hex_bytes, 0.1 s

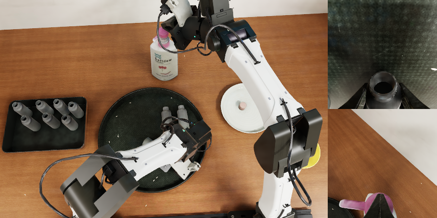R -9 614 493, -71 51 49, 57 1 82, 0. L -28 866 198, -29 94 20, -61 -2 -79, 30. Camera 891, -2 93 37, 100 2 0

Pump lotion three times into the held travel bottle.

800800800800800800FF77A181A75F7E181C7D1FFF
